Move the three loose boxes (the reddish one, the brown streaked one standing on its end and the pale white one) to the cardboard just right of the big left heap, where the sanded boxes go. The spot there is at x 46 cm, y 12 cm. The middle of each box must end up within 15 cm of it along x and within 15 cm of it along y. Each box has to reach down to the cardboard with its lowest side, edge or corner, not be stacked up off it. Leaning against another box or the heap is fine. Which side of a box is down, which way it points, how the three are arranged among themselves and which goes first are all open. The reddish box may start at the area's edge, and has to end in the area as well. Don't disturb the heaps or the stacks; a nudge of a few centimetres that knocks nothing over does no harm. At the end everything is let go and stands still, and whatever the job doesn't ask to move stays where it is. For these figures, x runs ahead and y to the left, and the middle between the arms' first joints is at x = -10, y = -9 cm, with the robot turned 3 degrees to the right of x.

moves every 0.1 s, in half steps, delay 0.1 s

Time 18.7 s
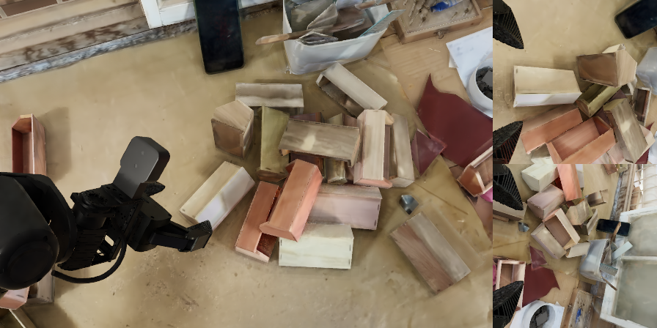C569 R598685312445559559574501567095e617695217 L481718314546581537575487436096e402663234

L528544511
L522534510
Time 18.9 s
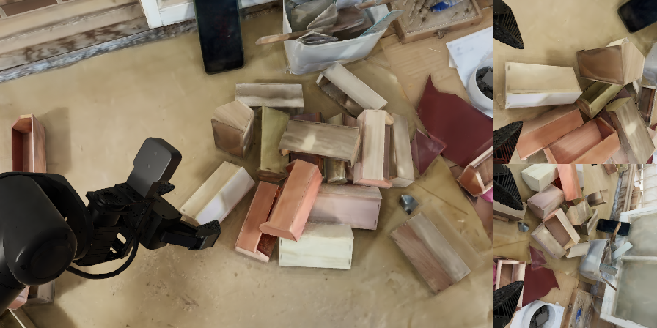C569 R598685312445559559574501567095e617695217 L484723316546581537575487435096e405666235

L514520503
L513516505
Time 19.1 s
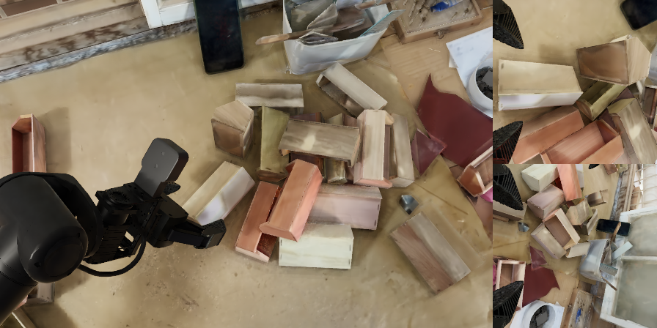C569 R598685312445559559574501567095e617695217 L486725317546581536575487435096e406667236

L513516507e508500510
L516516504e508500510
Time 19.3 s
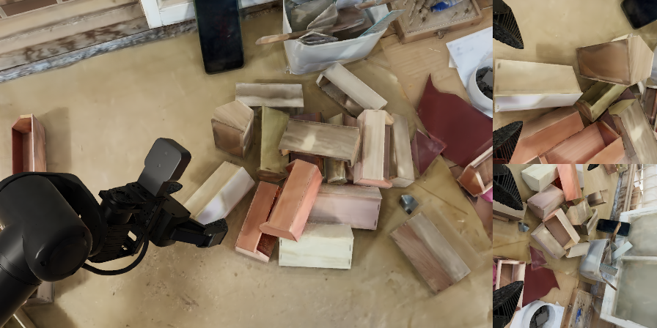C569 R598685312445559559574501567095e617695217 L486727317546581536575487435096e406668237

L509512504
L509510506
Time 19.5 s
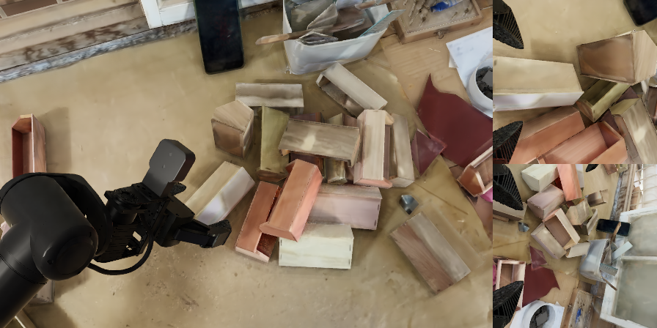C569 R598685312445559559574501567095e617695217 L488729318546581536575486435096e407668237

L509510506
L511512505
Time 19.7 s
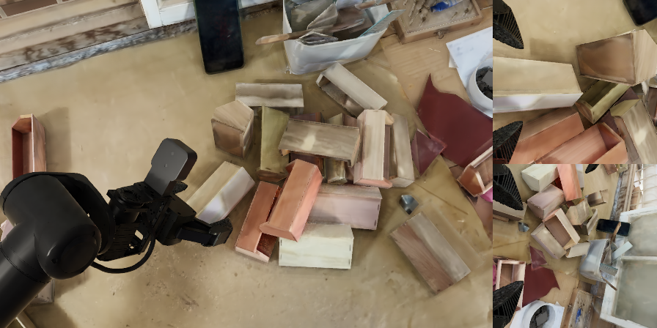C569 R598685312445559559574501567095e617695217 L488730319546581536575486435096e408668238

L509510504
L508506500
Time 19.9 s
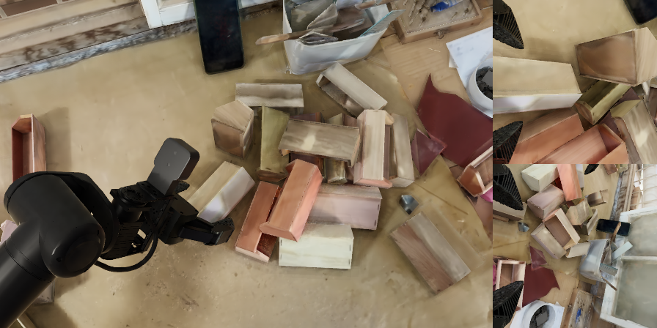C569 R598685312445559559574501567095e617695217 L489731319546581536575486435096e408669238

L504500499
hold
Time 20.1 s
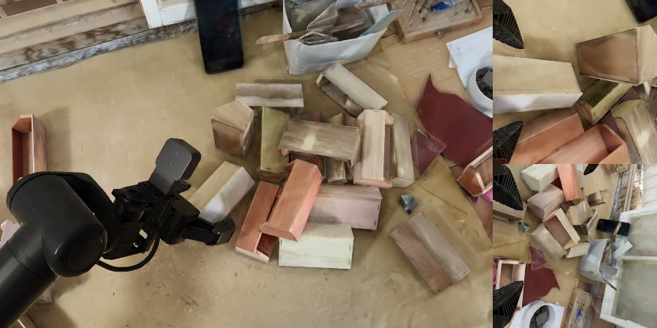C569 R598685312445559559574501567095e617695217 L489732319546581536575486435096e409669239

hold
L502498500500502500460
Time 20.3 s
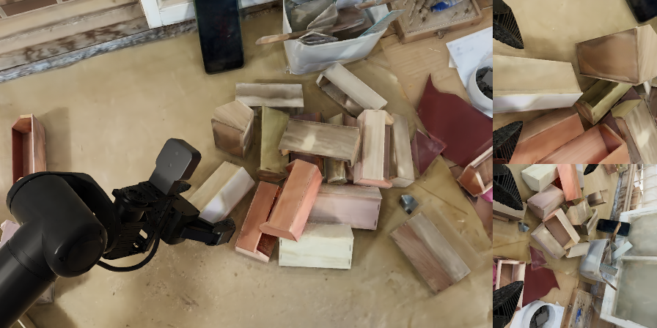C569 R598685312445559559574501567095e617695217 L489732319546581536575486435096e409669239

L502498500500502500460
L500498502500500500460
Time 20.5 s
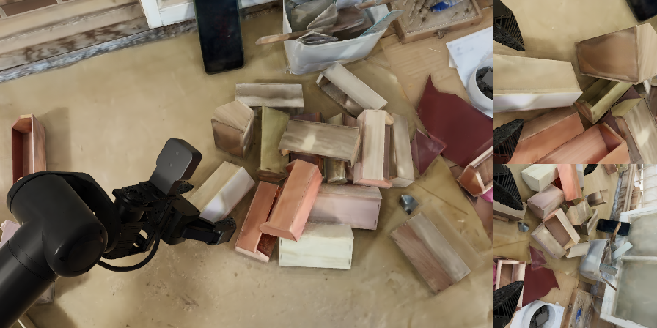C569 R598685312445559559574501567095e617695217 L490732319547581536574486435091e409669239

L500498500500500500473
L500498500500500500475
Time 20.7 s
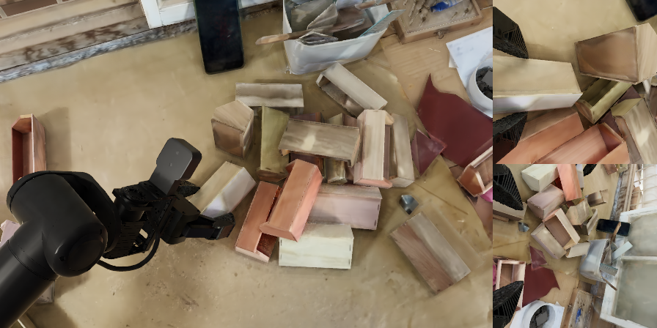C569 R598685312445559559574501567095e617695217 L490732319547581536574486435074e409669239

L500498500500500500474
L492484500500500500474
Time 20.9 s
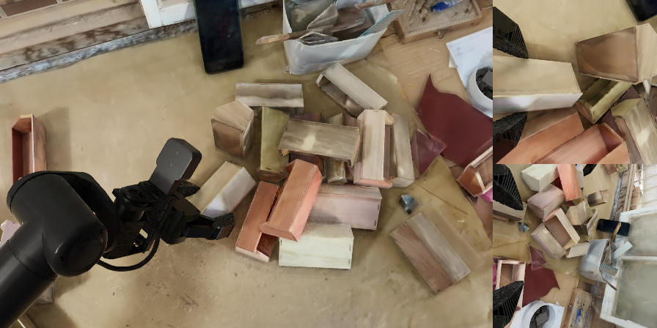C569 R598685312445559559574501567095e617695217 L490732319547581536574486435074e409669239

L484470500
L472452504
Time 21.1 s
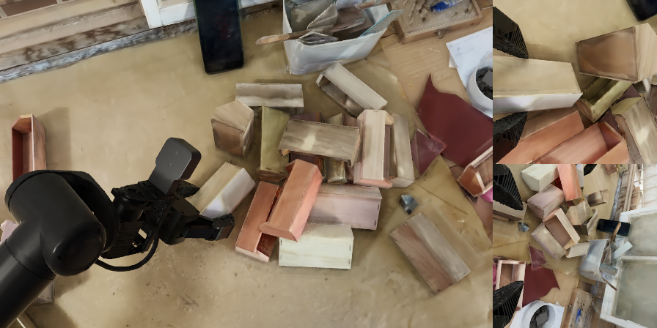C569 R598685312445559559574501567095e617695217 L489730319547581535574486435074e408668239

L469444501
L481464504
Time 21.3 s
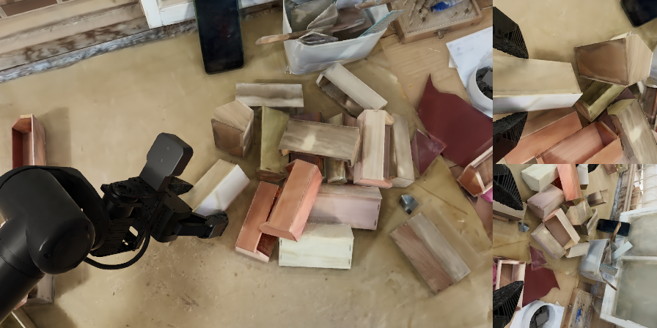C569 R598685312445559559574501567095e617695217 L486726318547581535574485435074e407666238

L493486504
hold
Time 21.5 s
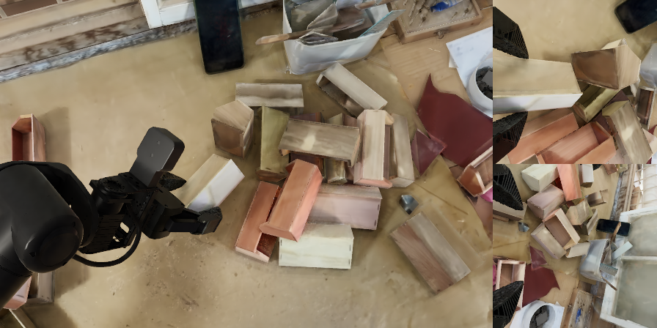C569 R598685312445559559574501567095e617695217 L485722319546581536575486435074e406664238

hold
L474500496
L450502494
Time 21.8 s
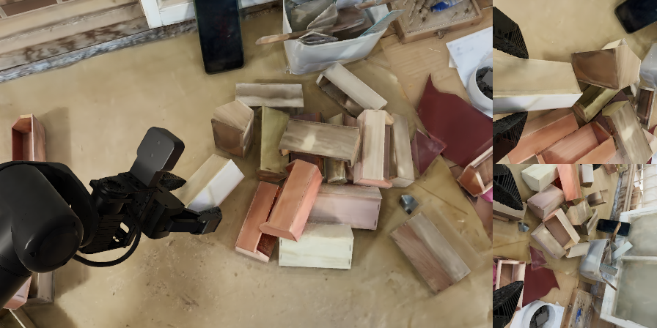C569 R598685312445559559574501567095e617695217 L484722319547581535574486434074e405664237

L433504498
L437504495
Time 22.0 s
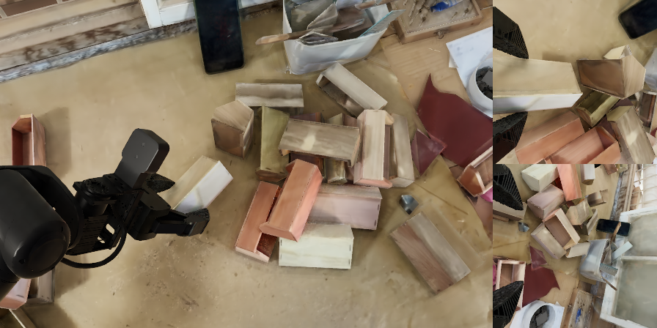C569 R598685312445559559574501567095e617695217 L478723318547581535574486434074e403663234

L437504495
L437502495
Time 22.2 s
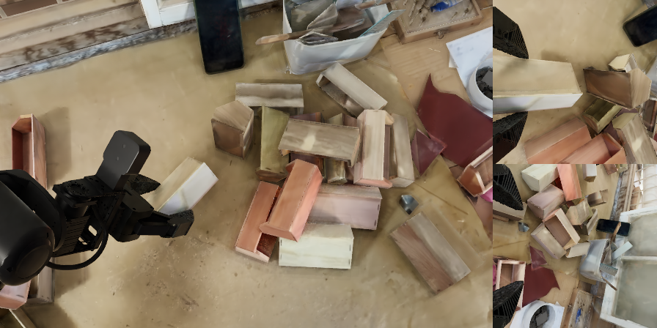C569 R598685312445559559574501567095e617695217 L474723318547581535574486434074e401662232

L435502497
L435504497
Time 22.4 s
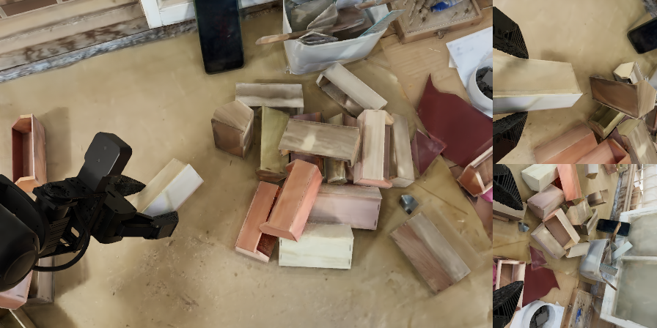C569 R598685312445559559574501567095e617695217 L466723317547581535574486434074e398660228

L435506495
L435508495
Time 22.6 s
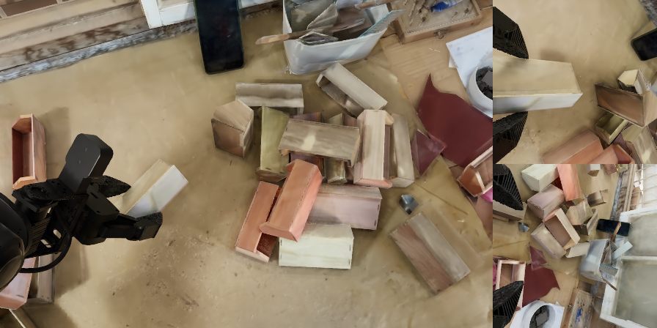C569 R598685312445559559574501567095e617695217 L461723317547581535574486434074e396658225

L461506499
L467510498
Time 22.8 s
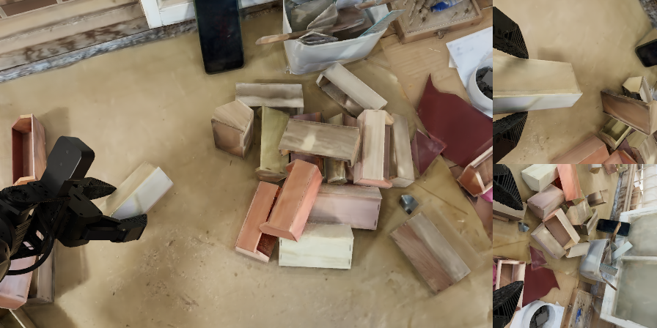C569 R598685312445559559574501567095e617695217 L454724317547581536574486434074e395657222

L466512498
L458516496
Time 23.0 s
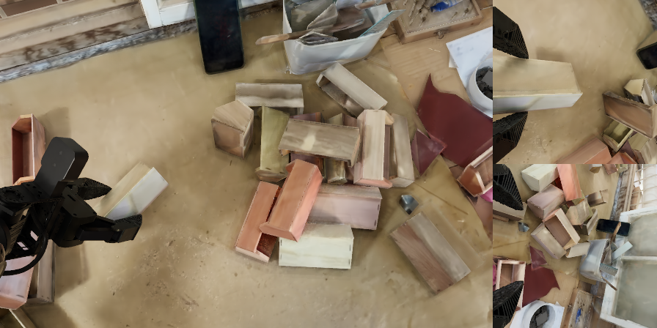C569 R598685312445559559574501567095e617695217 L451725317547581536574486434074e394657221

L478512497
L486514497
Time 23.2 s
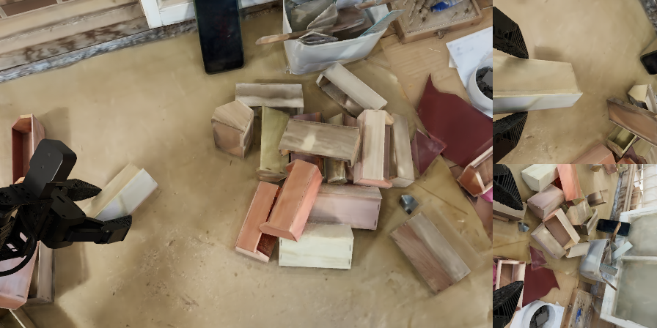C569 R598685312445559559574501567095e617695217 L448726317547581536574486434074e393656219

L488518497
L486520497
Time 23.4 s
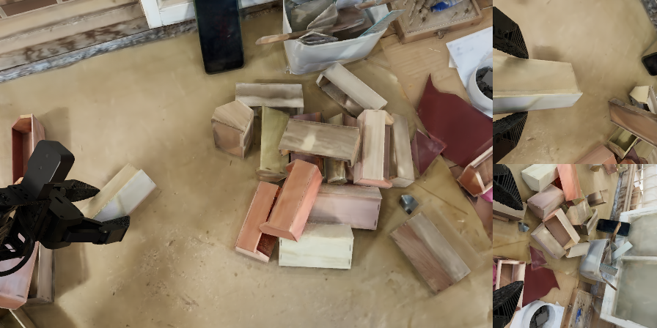C569 R598685312445559559574501567095e617695217 L447727317547581536574486434074e393657219

L489518495
L488516497
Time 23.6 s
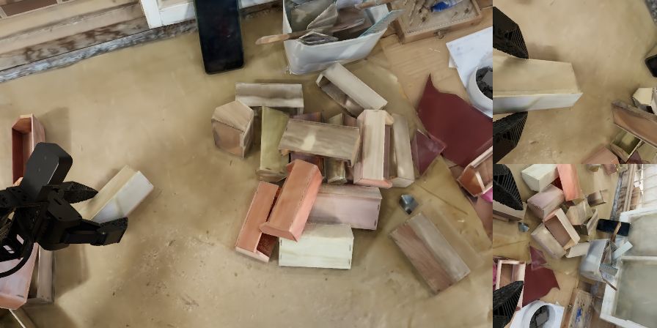C569 R598685312445559559574501567095e617695217 L446729317547581536574486434074e393657218

L488516497
L490516498
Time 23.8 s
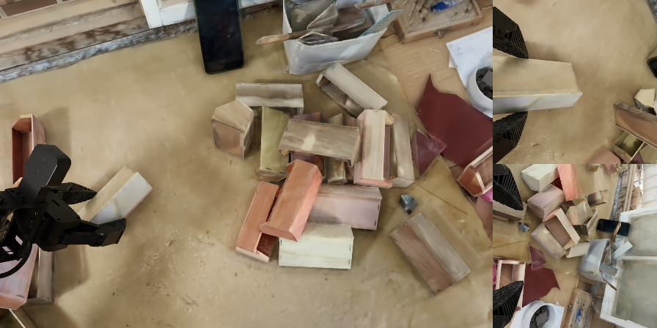C569 R598685312445559559574501567095e617695217 L445730316547581536574486434074e393657218

L493512496
L495506497
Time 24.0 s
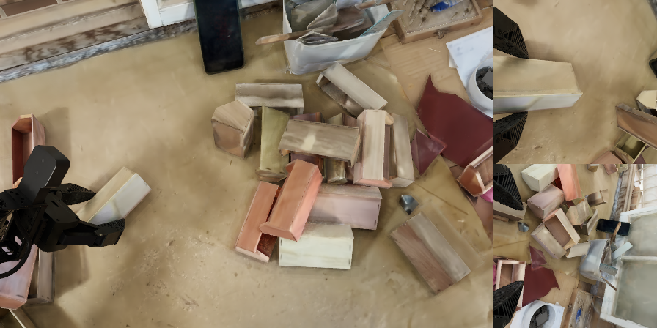C569 R598685312445559559574501567095e617695217 L444731317547581536574486434074e393657218

L497504497
L497502497
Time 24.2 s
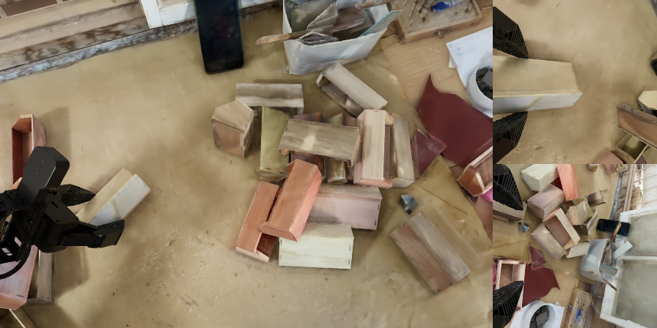C569 R598685312445559559574501567095e617695217 L444731316547581536574486435074e393658218

L497502497
hold
hold
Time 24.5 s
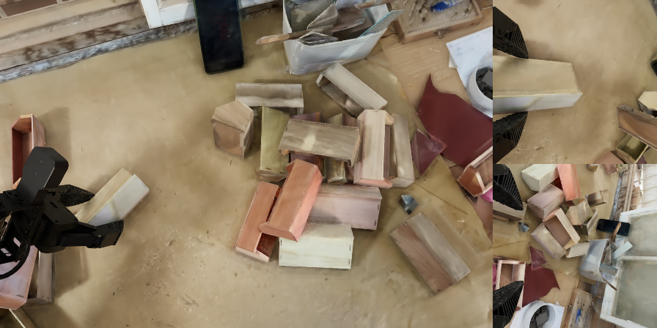C569 R598685312445559559574501567095e617695217 L444731316547581536574486435074e393657218

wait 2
L500500500500502500522
L500500500500502500522
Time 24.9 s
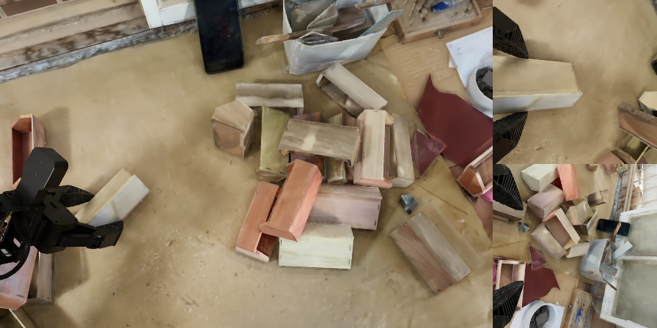C569 R598685312445559559574501567095e617695217 L444732316547581535574486434075e393658217

L498498501500500500519
L498496501500500500509
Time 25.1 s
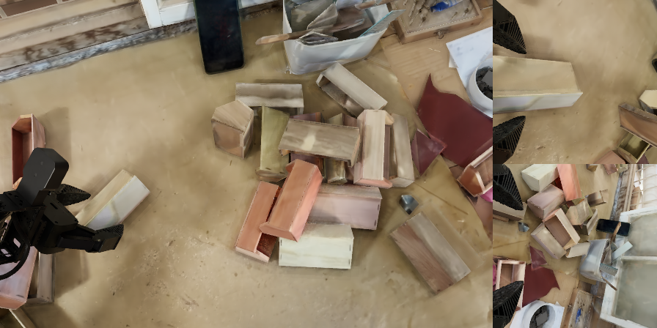C569 R598685312445559559574501567095e617695217 L444732316547581535574486434090e393658217

L482470488
L467444476
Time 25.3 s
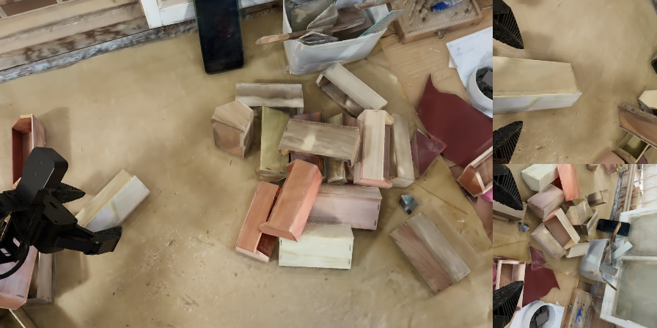C569 R598685312445559559574501567095e617695217 L443731315547581535574485434096e393657217

L465424481
L477420486
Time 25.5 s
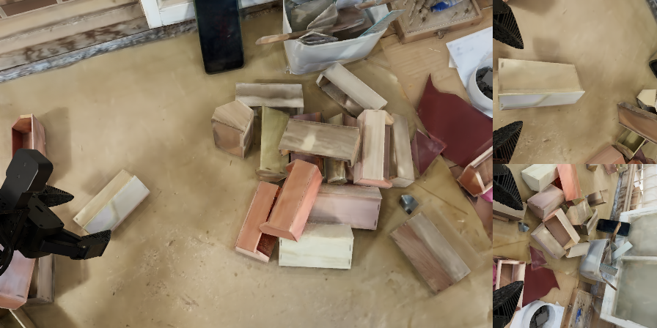C569 R598685312445559559574501567095e617695217 L440725312547581535574485434096e391654214

L503422503
L526426521
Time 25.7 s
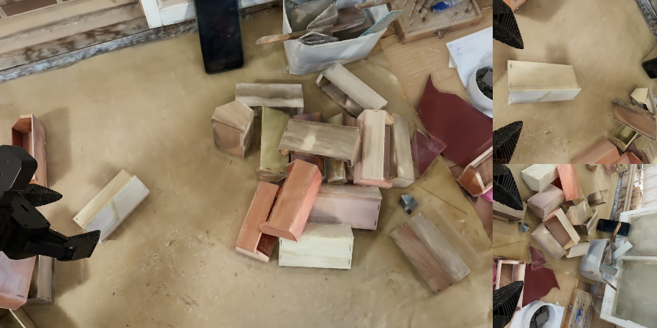C569 R598685312445559559574501567095e617695217 L438717311547581534574485435096e390651213

L526454519
L510480511
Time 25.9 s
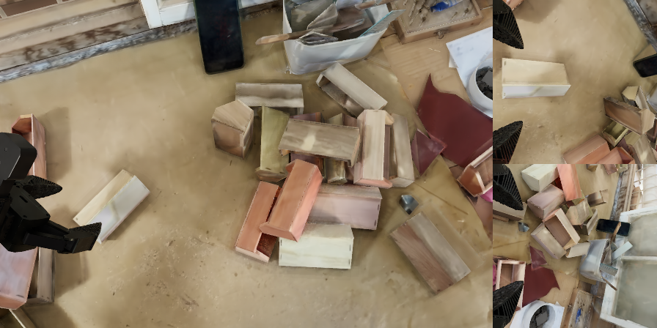C569 R598685312445559559574501567095e617695217 L441711313547581535574485434096e391649215

hold
hold
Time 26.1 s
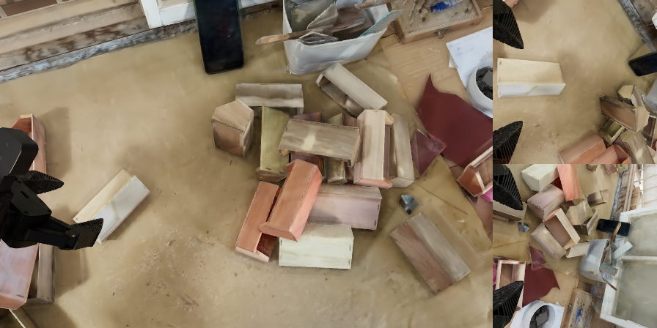C569 R598685312445559559574501567095e617695217 L441710313547581535574486434096e391649216

hold
L505500503e501500504
L521496515502500499500e503500513
L545494527505498495500e508500527
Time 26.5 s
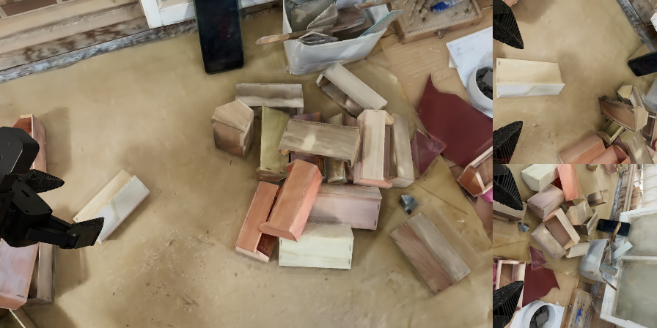C569 R598685312445559559574501567095e617695217 L442710314547581536574486434096e391649216

L564490540506498493500e513498540
L579488548506500493500e518496554
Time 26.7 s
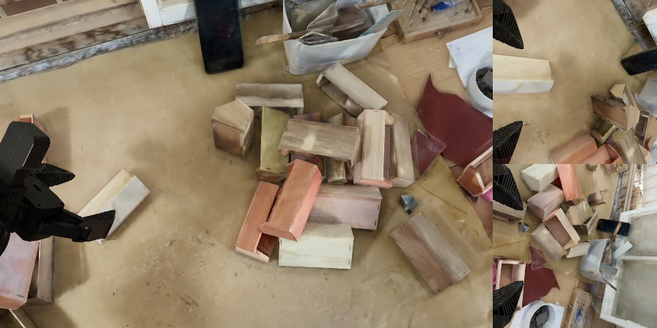C569 R598685312445559559574501567095e617695217 L446709316548579537574486435096e392649218

L590482554506498493500e524490561
L596480554506496493500e529486567
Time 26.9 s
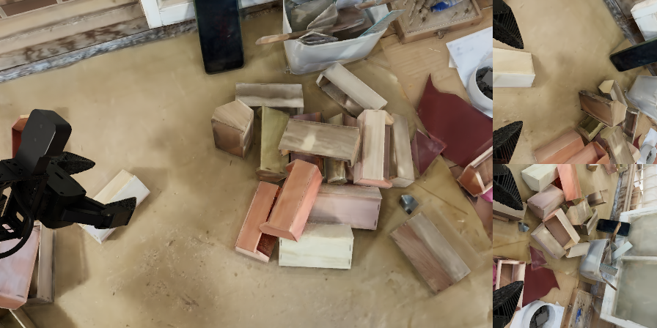C569 R598685312445559559574501567095e617695217 L456707323550577540575485435096e394648225

L596478554503494497500e533482570
L595480552500490498500e540476571
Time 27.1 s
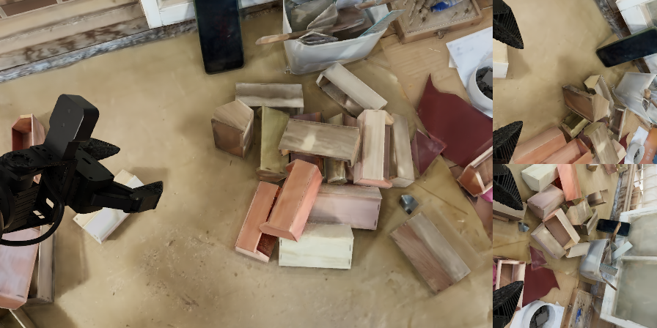C569 R598685312445559559574501567095e617695217 L466705328551575542576484437096e397647232

L591480549502490500500e543470568
L579488540499488504500e544468564
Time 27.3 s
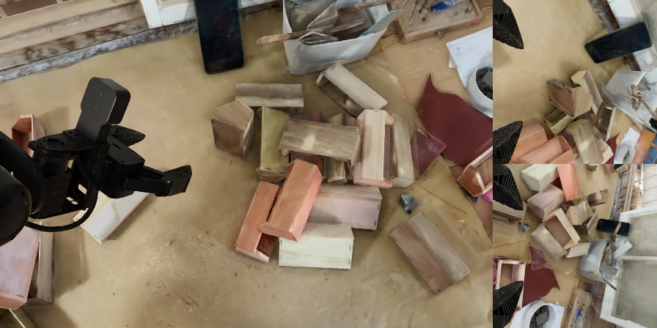C569 R598685312445559559574501567095e617695217 L474703332550574544578483439096e400645237

L568490533496486507500e548466559
L555492530497486512500e549464553
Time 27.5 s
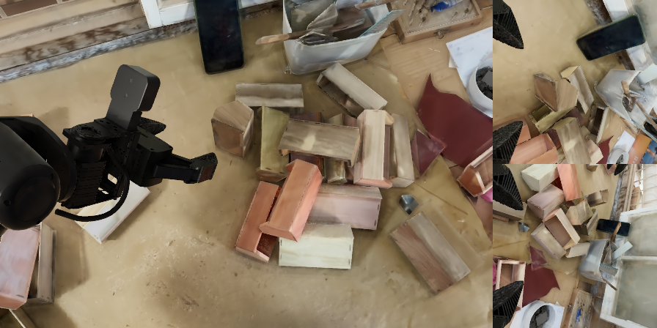C569 R598685312445559559574501567095e617695217 L484702337546576546582484445096e406641245

L543494525497486512500e546464546
L531498518497486512500e541468537
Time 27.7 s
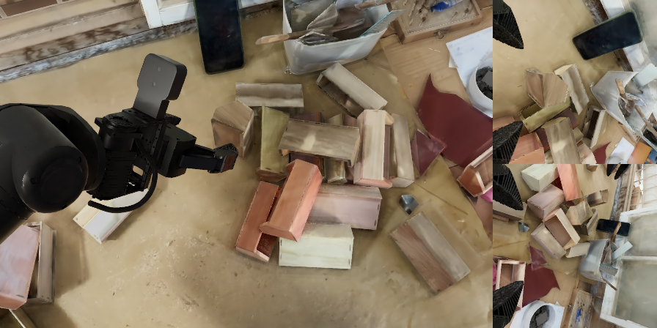C569 R598685312445559559574501567095e617695217 L489701339542577547584486448096e410639250

L520500513497488512500e536474529
L513500507498492510500e528480521
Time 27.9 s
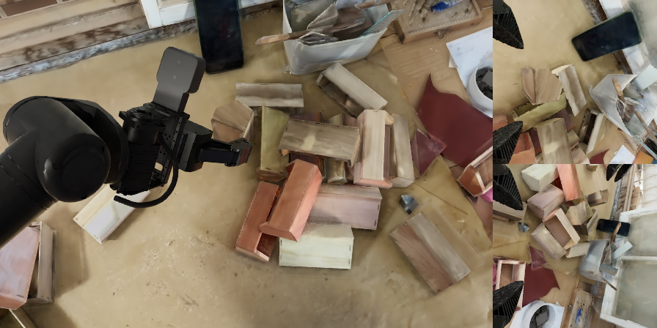C569 R598685312445559559574501567095e617695217 L493701341535580548588489454096e415635254

L507500506499496506500e518486512
L501500504e509494506
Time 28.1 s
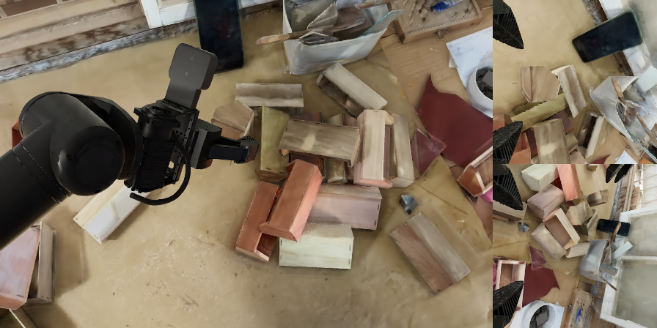C569 R598685312445559559574501567095e617695217 L494701342532582548590491456096e417633256

hold
hold
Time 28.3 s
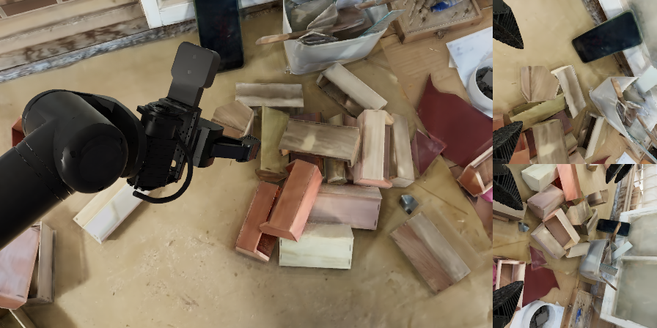C569 R598685312445559559574501567095e617695217 L494701342531582548590492457096e418633256

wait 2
L504514509502500500493
L509526514502500500493
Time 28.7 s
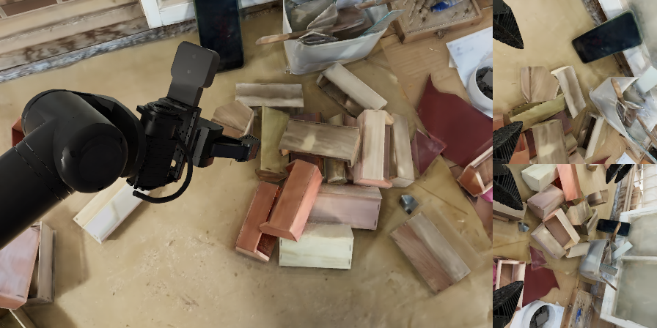C569 R598685312445559559574501567095e617695217 L494701343531582549590492457095e418633256

L512532509500500498494
L507518506
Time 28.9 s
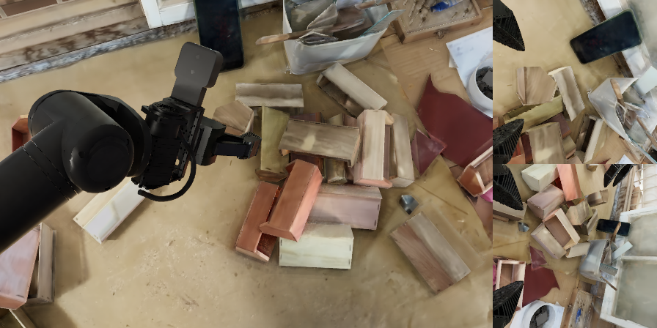C569 R598685312445559559574501567095e617695217 L495704345530581550590493457091e419634257

L505516503
L506514508
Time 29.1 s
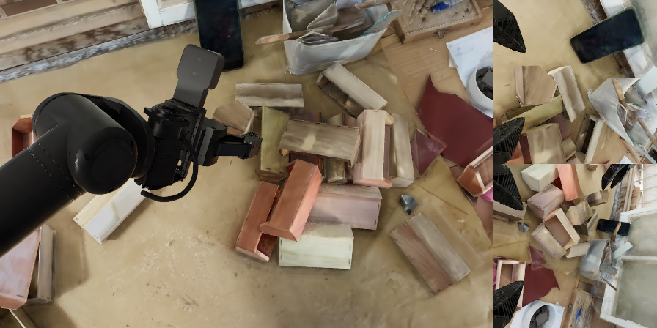C569 R598685312445559559574501567095e617695217 L495705345531581550590493457089e419635258

L507518506
L507516506
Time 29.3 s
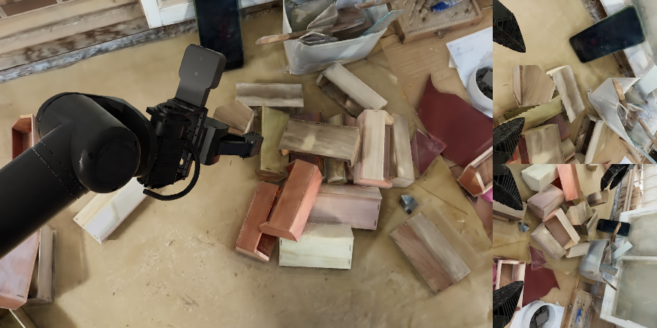C569 R598685312445559559574501567095e617695217 L496707346531581550590493457089e420636258

L507516506
L507514506
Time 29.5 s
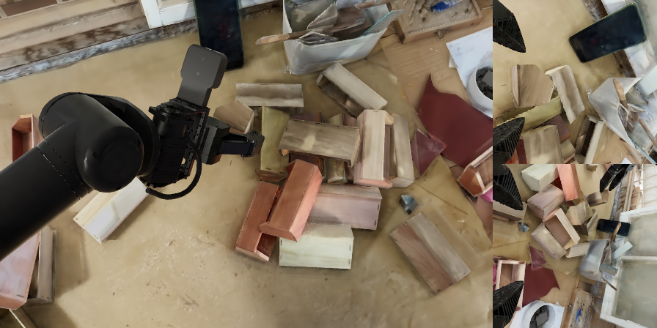C569 R598685312445559559574501567095e617695217 L496708347531581550590493457089e421636259

L505512503
L504508501
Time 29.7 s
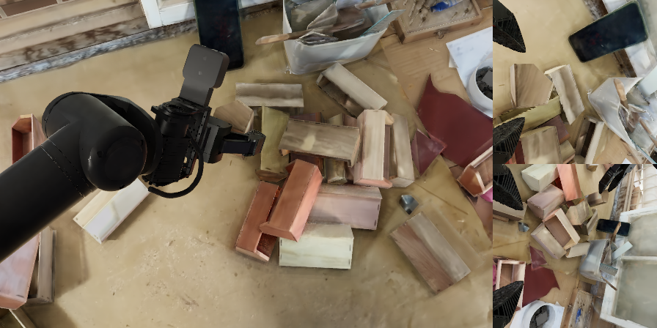C569 R598685312445559559574501567095e617695217 L497709347531581550590493457089e421637259

L502504499
hold
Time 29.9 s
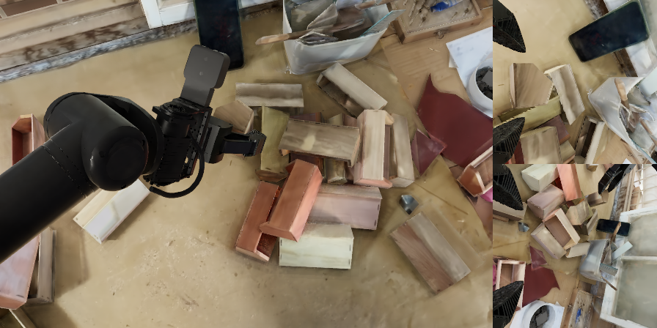C569 R598685312445559559574501567095e617695217 L497709348531581550590493457089e422637259

hold
L500502500500500498460
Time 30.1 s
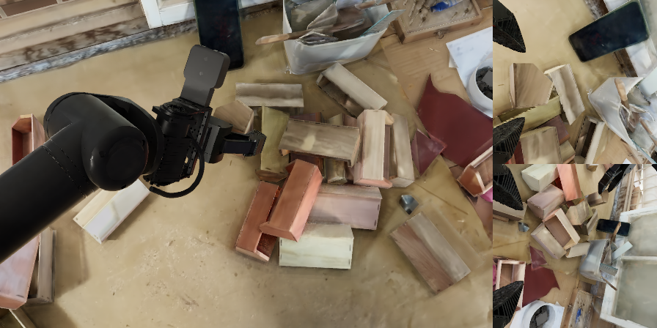C569 R598685312445559559574501567095e617695217 L497709348531581550590493457089e422637259

L500502500500500498460
L498500500500500500460
